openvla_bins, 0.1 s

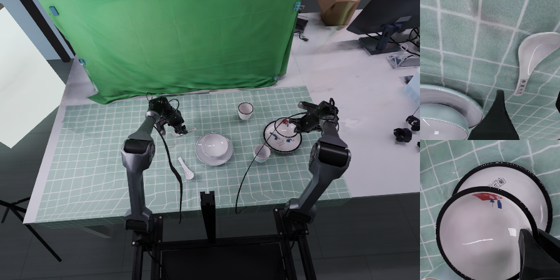R 403 -46 1088, -15 29 95, 96 26 7, 8. L -132 -64 1160, 37 37 85, -32 -81 49, 61. Camera 1022, -2 -50 -86

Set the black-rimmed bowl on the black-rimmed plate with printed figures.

128 129 130 128 128 128 0 128 128 128 128 128 128 161
